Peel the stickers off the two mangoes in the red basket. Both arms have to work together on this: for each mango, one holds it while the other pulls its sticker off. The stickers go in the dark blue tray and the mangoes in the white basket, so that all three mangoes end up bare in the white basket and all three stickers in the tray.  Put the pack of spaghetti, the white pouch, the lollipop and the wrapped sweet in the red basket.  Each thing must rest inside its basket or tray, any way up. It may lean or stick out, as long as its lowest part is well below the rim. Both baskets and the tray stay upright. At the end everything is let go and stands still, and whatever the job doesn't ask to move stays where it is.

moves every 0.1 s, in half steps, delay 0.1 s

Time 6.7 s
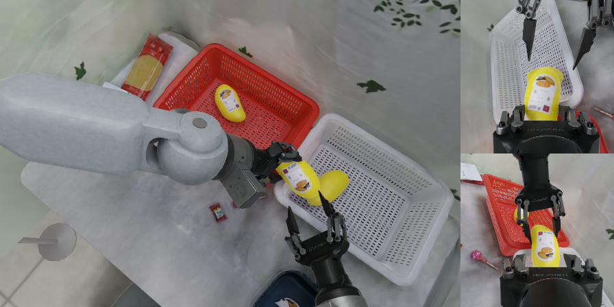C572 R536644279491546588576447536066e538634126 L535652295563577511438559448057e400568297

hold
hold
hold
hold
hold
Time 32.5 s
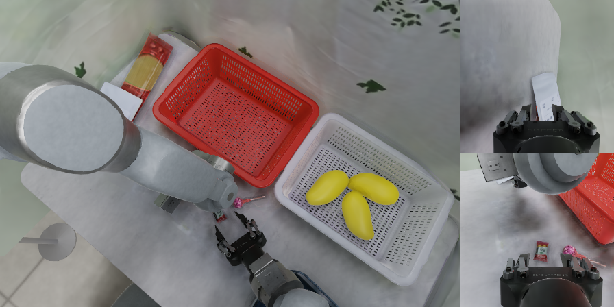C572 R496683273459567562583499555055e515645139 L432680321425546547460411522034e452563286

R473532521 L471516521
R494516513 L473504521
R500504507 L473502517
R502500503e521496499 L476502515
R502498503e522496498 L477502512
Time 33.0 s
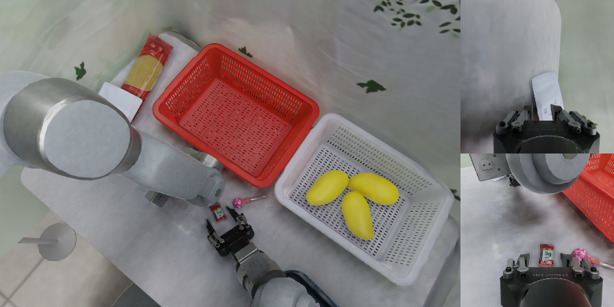C572 R491689277460567562584501554055e510646142 L425684326424544548462410522031e453566286

R507502500 L486500508
L495500503
hold
hold
hold
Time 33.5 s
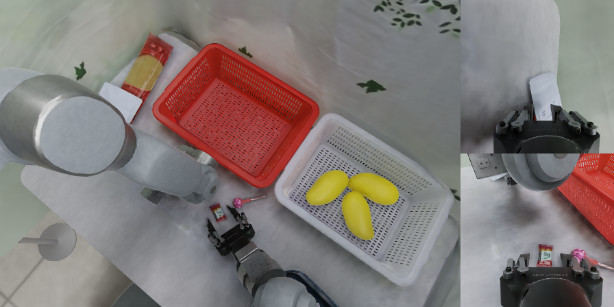C572 R492689277460567562584500554055e512645142 L423684327424544548462410522031e451566286

hold
hold
hold
R500500500500500500460 L500500500500502500469
R500500500500500500460 L500500500500502500469
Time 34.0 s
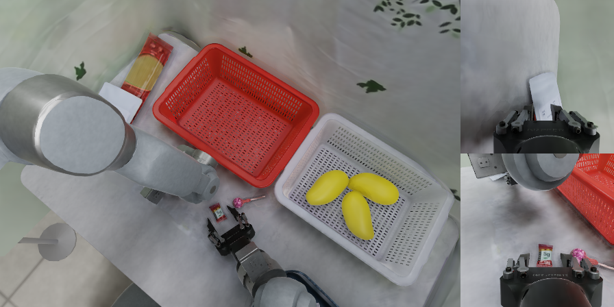C572 R492689277460567562584500554049e513645142 L423684327424544548462410523026e451566286

R500500500500500500460 L499500498500500500480
R500500500500500500472 L500500500500500500495
R500500500500500500472
R500500500500500500472
R500498500
hold
R511478498
R522458498
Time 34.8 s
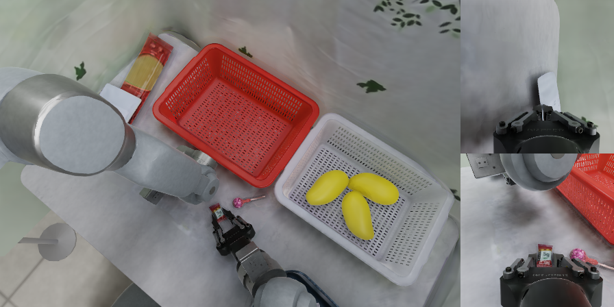C572 R492688277460567562584501554028e514645142 L423684327424544548462410523004e451566286

R540428501511494498490
R551410499520488497490
R561400514523484495490e569482504 Le512498493
R558394530524482497490e571480527 Le512498493
R559392553526480493490
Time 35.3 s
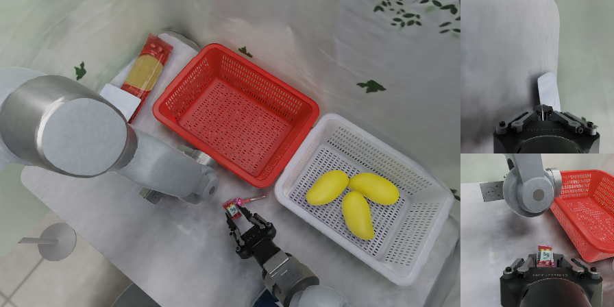C572 R502669278454559566579493561028e524642143 L423684327424544548462410523004e452565286

R558396567525480491490
R553424589516486481490
R548454604507492470490
R524498615494496457490
R518530620486502447490e538440629
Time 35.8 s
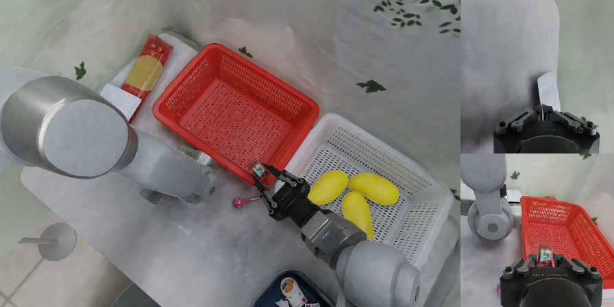C572 R515651298457560567567471568028e538635163 L423684327424544548462410523004e452565286

R502556602487502456490e516450608
R501576582489502464490
R501592554491502478490
R492588540493500485490
R498586527495502492490
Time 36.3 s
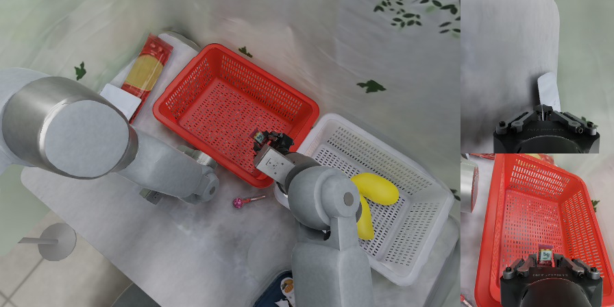C572 R518667320480575562557457570028e540626185 L423684327424544548462410523003e453565286

R492580521497502495490
R494566513e494496513
R490558504496500498490e502492511
R501530502
R501508502
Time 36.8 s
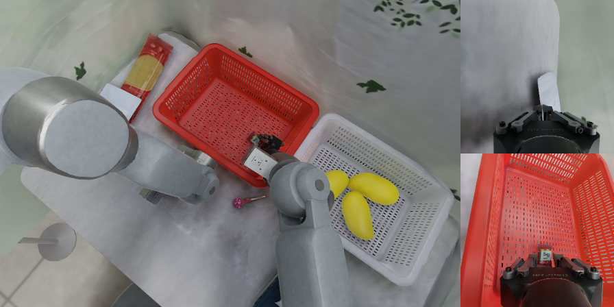C572 R517683324484578561556456570028e537626189 L423684327424544548462410523003e453565286

R495496503
R495496503
R495496503
R497498502
hold
hold
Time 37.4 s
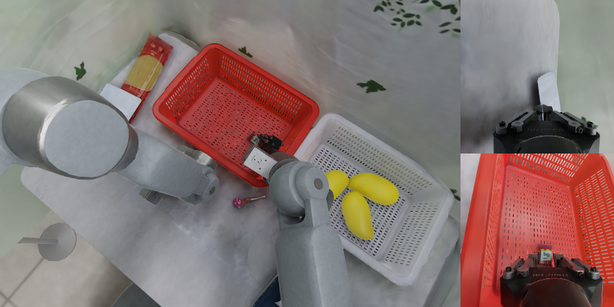C572 R517684324484578561556456571028e537625189 L423684327424544548462410523003e452564286

hold
R500500500500500500518 L499480503
R500500500500500500518 L500460504498502501498
R500500500500500500516 L501430525494518501498
R500500500500500500505 L503416538489534502498
Re517490501 L512406542485544502498
Re519488500 L524408535480548503498
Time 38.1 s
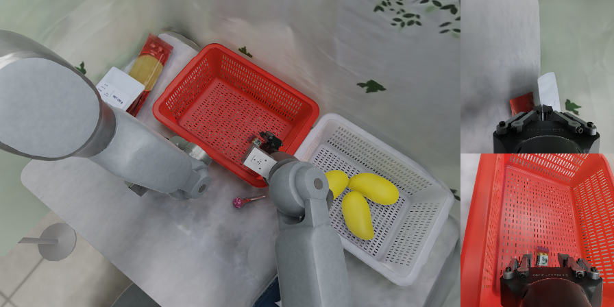C572 R516683324484578561556456571045e537625189 L426670334434547558467412534003e449548287

R508500497 L555414524479554501498e441386497
R502496496 L582424515479560501498e430398497
R500472488499496498500 L605442498477560500498
R503450482499492494500 L613448493478558499498
R498416482496478482500e559446515 L609456493481554500498e450434484
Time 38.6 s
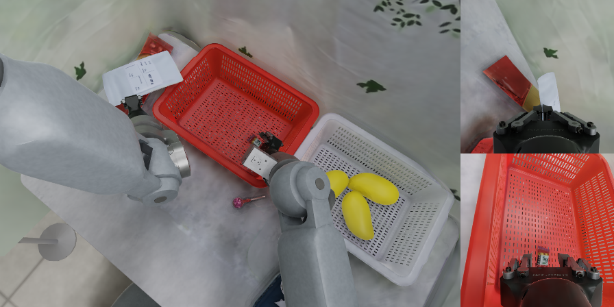C572 R517680322484579560554456572045e541622189 L447651340469559574493421560003e437522284

R488398481494464471500e568420533 L598462495483550499498e452444483
R482392459493456462500 L588472497485546498498
R476406430489452460500 L577474502487544501498
R466432408487450461500 L563486503487544501498
R467450402488450462500 L561490507488544500498e489468479
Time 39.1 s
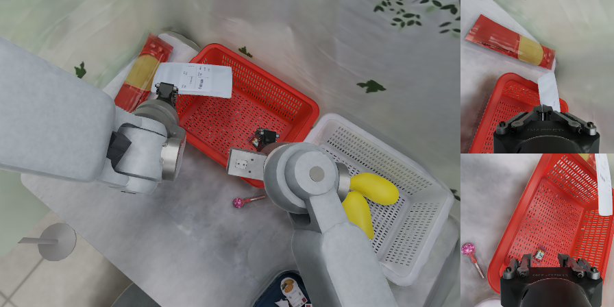C572 R513658310489587548513454588045e555607193 L472643338504571570523431568003e428509280

R470504391483446468500 L551502510488544500498e493480485
R475542391478440472500 L550508516491546501498
R484574402476446480500e529448498 L539536521491538501498
R488580420475454487500e523450507 L536560520493534500498
R506566445481470488500 L523582518496524500498e509566544
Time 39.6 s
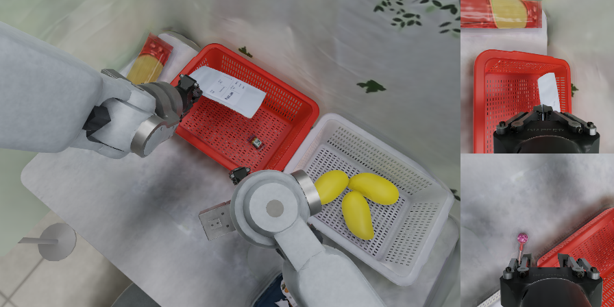C572 R506663287492596529460471587045e563595193 L486649339529578556550438561003e426508279

R502550461487482494500 L514588519497514502498e509576544
R496526479492490498500 L513584513497508499498
R497514488e511464510 L514576515
R497508492e514456510 L507562512
R507504496 L507546507
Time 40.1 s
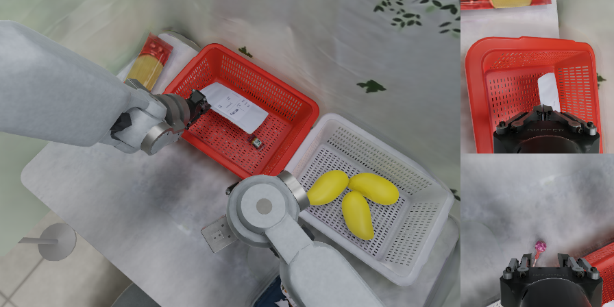C572 R506671281493598521448479583045e564591194 L488670342534580550556440557003e430524288

R503504493 L509520506
R500506493 L506506506
R500506493
R502504496
hold
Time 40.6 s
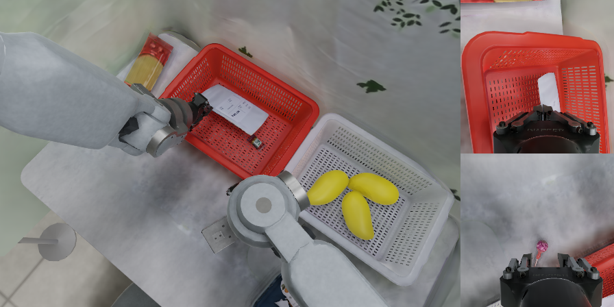C572 R506671280494598520448480583045e565588195 L489673343534579551556439557003e432529289

hold
hold
hold
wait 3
R497518502496502498509 L499502498500502500532
R496538505492504495509 L499500498500502500532
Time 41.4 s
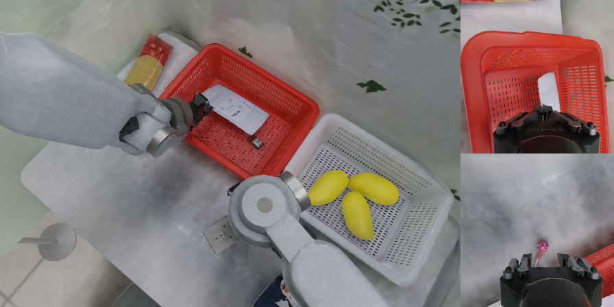C572 R507672280494598520448480583046e564588196 L490674343535579550556439556006e432529289

R490562506489504493506 L498498501500500500525
R492578505488504491500e459510544 L499494506500498500508
R493566504492502495500e471504532 L498492504
R501546506 L498488501
R503520505 L490474487
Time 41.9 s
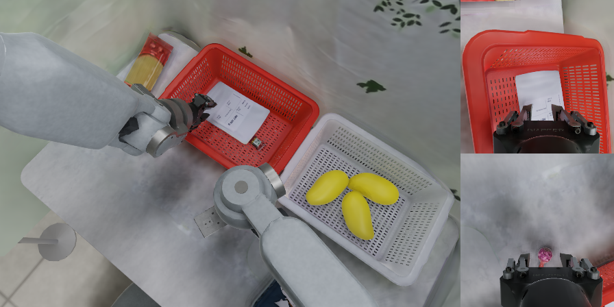C572 R505685282499599513450488586053e558590203 L490674342535579550556440557034e431528289

R496510498 L482460476
R494504499 L485446488497488495500e458458493
R494504499 L492442503492476491500e449462494
R494502499 L494438520485462483500
R494502499e498488508 L491438527482452478500
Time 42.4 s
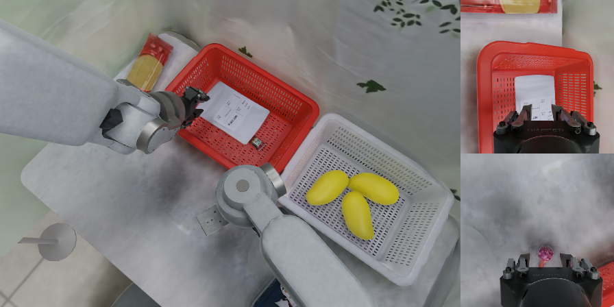C572 R506687283499599513450488586053e557590203 L486662341531580551546440566034e423520288

R496502498e500486507 L479442534481444477500
L477444535481442477500
L458462535481440477500
L444480535481438474500
L424502533480438475500
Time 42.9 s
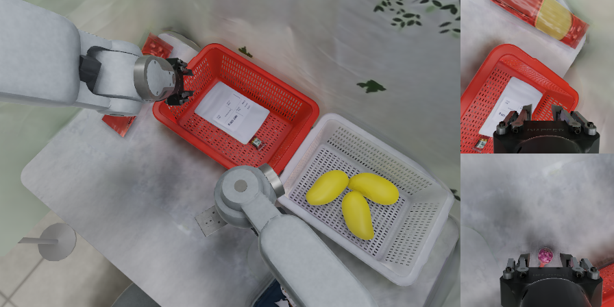C572 R505687282499599513450488586053e557589204 L477651349522584549492451587034e406518288

L419510532480438475500
L412520533480436475500
L410524533480438475500
L402532533480438475500
L398536533480436475500e419554494
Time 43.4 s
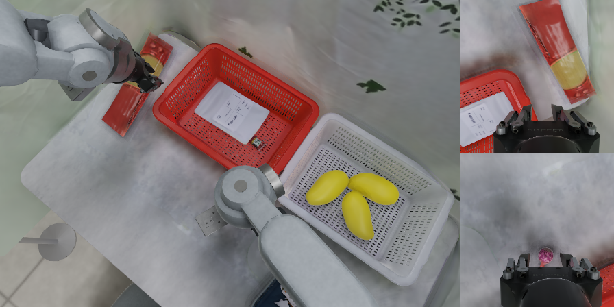C572 R505687282499599513450488586053e557589204 L455657355515590542436477573034e386526289

Re499490506 L406538530482442478500e428552493
Re499488506 L414534528483450480500
L438522522489464486500
L455514519493476493500
L482506509498488497500
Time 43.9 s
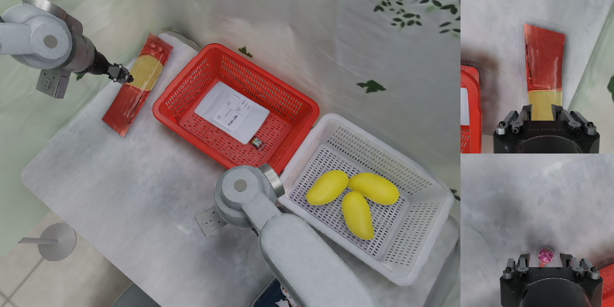C572 R505687282499599513450488586053e557587204 L434665361514593534409499541034e371536287

L493500507
L502498503
hold
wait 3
R500500500498500501460 L503516508500500500540
R500500500498500501460 L504534514500500500540
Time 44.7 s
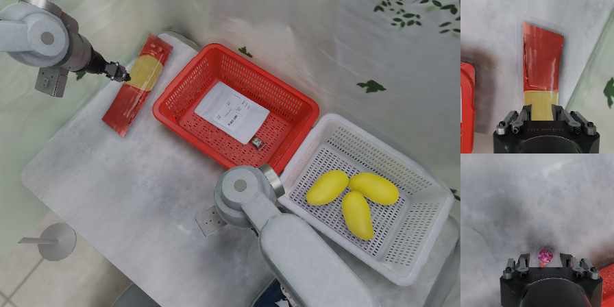C572 R505687282499599513450488586048e557587205 L433666362513593534407500538039e372538287

R503500501500500500460 L505560520500500500540
R501500502500500500475 L506576529500500500538
R501498502500500500475 L506580532500500500526
R503498501500500500475 L505574535501500502514
R499478494 L504554526e531546516
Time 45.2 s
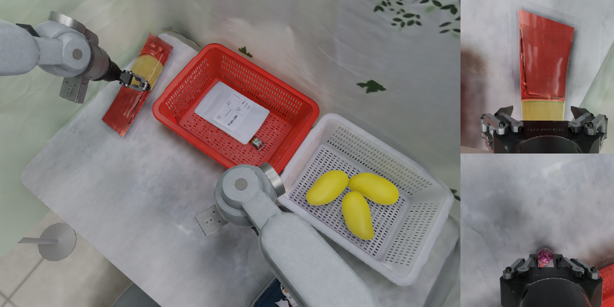C572 R505687282499599512450489586025e558587205 L435683367514593533408500538100e382545293

R496458490 L503536520e515536509
R491426489503502498490 L498516513
R489406483506502499490 L499506506
R486392485509502499490 L502498503
R491390489510502496490e523426495
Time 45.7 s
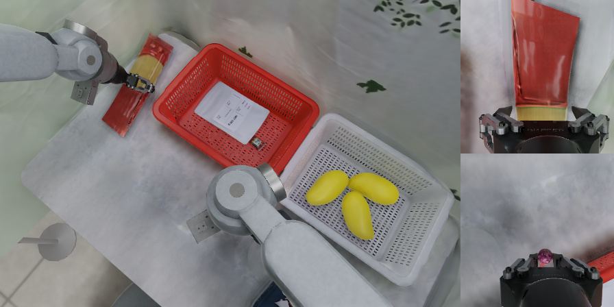C572 R504672279500599514451487586025e561580204 L435689370513593534407499538101e387551295

R494404518511502495490e508426509
R507420545513504494490
R517456584514508496490
R524480617516508495490
R535520624518512498490e464506537
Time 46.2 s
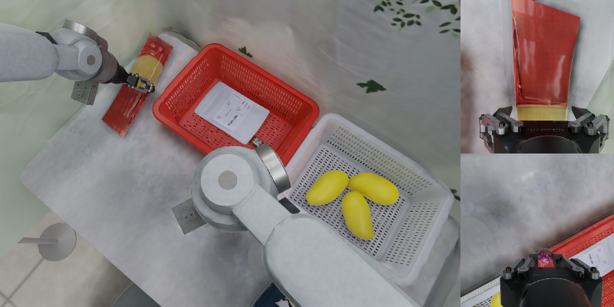C572 R505653290504597525454480586025e561569206 L435689370513593534408500538101e387551295

R539546619518514503490e466528528
R544584590514516508490
R536608569510518513490
R527610547510520515490
R518600541512520516490
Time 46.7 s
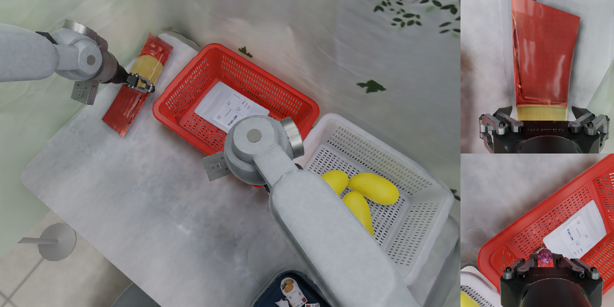C572 R513668316503592539467464587025e554578211 L435689370513593534408500538101e387551295

R510574527508514514490
R503556517506512510490e484556489
R497526511504506507490e490534492
R494514499
hold
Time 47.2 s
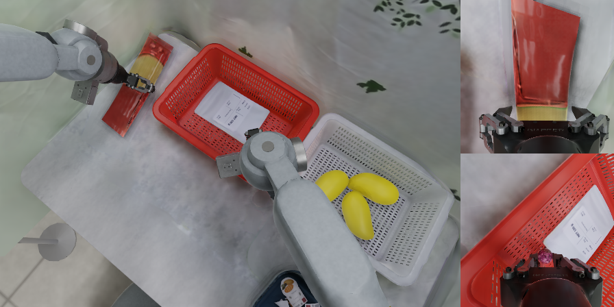C572 R515682321499589545479456587025e551591209 L435689370513593534408500538101e387551295

hold
hold
R498502501500500500518 L500500500500500500460
R498502501500500500518 L500500500500500500460
R497500499500500500515 L500500500500500500460
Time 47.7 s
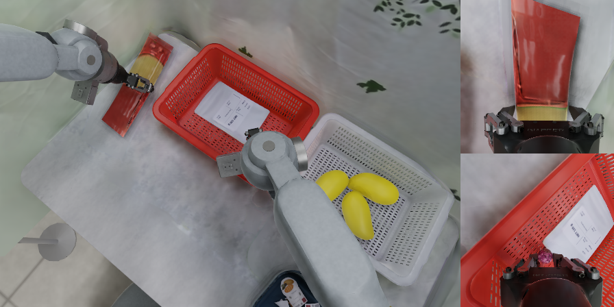C572 R515682322499589545479456587032e551591209 L435689370513593534408500538088e387551295

R499500498500500500505 L500500500500500500460
L500500500500500500460
L500500500500500500460
hold
hold
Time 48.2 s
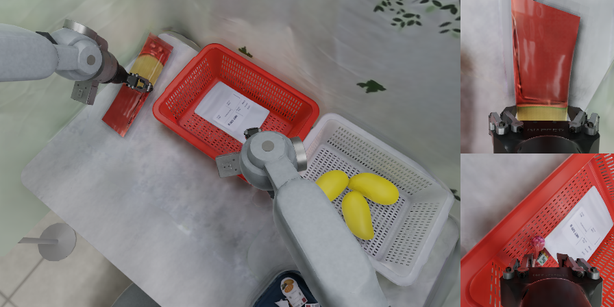C572 R515682322499589545479456587042e551590209 L435689370513593534408500538084e387551295

hold
R500480493 L503490501
R502458487500500496500 L505482504
R504424481496498486500 L510448508499504498490
R503404475495496477500 L511420510499510498490
R513396457492494465500 L516396511501518497490
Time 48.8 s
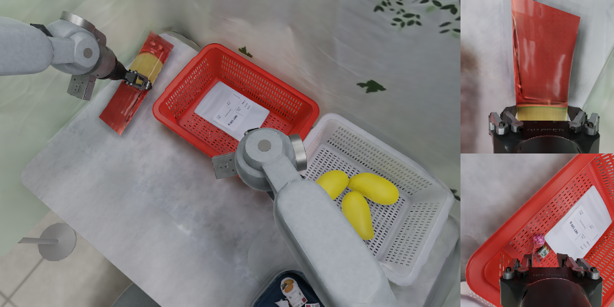C572 R516673317505591542477460589042e554585209 L436683370514594532409500541084e385547294

R525402435489492455500e511422514 L520390502499526498490
R540416416485490453500e515422505 L538394481496538500490
R546434400484490456500 L557400462496546500490
R563454393486494466500 L579422434493556500490e503452486
R567470388485496476500 L591442420491562501490
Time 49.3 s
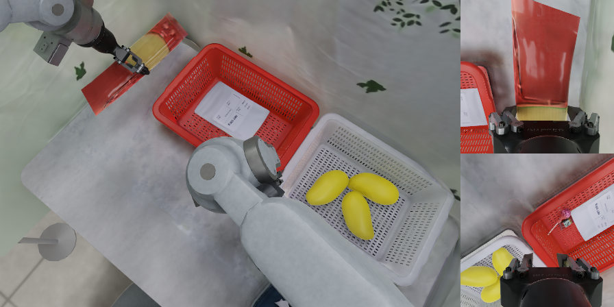C572 R526653297536588532461483591042e558566210 L445658365522595523427501568084e380535290

R568482397486498485500e542438455 L603472412492568505490
R559488409489498490500e538438455 L610490420496570509490
R546488438493498493500 L616516430501570513490e632470515
R529494456495498496500 L618534440504570518490e653484511
R512496478 L606552455508568521490
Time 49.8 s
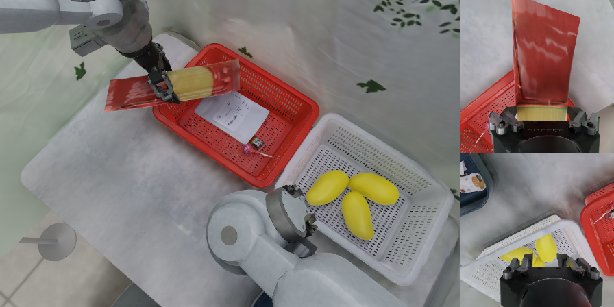C572 R540649275545586524459496591042e567554201 L472656344521598504481500598084e400527291

R506498491e495464503 L601560465510562520490
Re487460510 L586562475509556518490
R503492505 L577560480508552516490
R499496503 L543550497507536512490
L518540506505522508490
